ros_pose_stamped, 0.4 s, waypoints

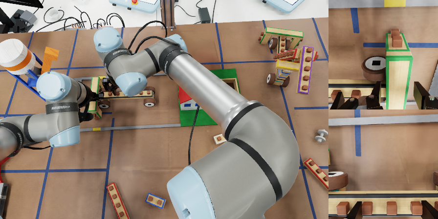R 609 179 69, 0 6 -100, 2 -100 -6, 77. L 579 306 86, 35 6 -94, -3 100 5, 47. Camera 192 -19 828, 41 5 -91, 0 -100 -5
right_pose: {position: {x: 0.6095, y: 0.1792, z: 0.0688}, orientation: {x: -0.999, y: -0.012, z: 0.000, w: 0.031}}
right_gripper: {position: 0.0772}
left_pose: {position: {x: 0.5786, y: 0.3061, z: 0.0861}, orientation: {x: -0.012, y: 0.984, z: 0.030, w: 0.178}}
left_gripper: {position: 0.0472}

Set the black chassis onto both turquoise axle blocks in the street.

right_pose: {position: {x: 0.6098, y: 0.1806, z: 0.0674}, orientation: {x: -1.000, y: -0.012, z: 0.004, w: 0.027}}
right_gripper: {position: 0.0372}
left_pose: {position: {x: 0.5687, y: 0.3047, z: 0.1118}, orientation: {x: -0.012, y: 0.983, z: 0.030, w: 0.178}}
left_gripper: {position: 0.0471}
